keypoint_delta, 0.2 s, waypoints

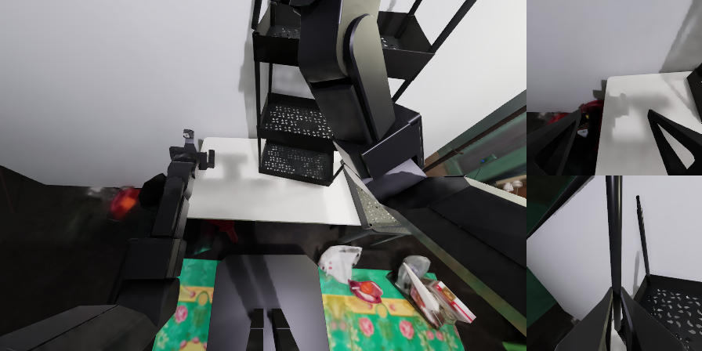R 7 54 410, -43 1 90, 87 26 41, 11. L -251 509 396, -10 52 85, 99 16 2, 99. Base. Camera 685, 0 87 50, 100 0 0

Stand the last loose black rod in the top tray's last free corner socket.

R500500499509501505490495496 L500500500
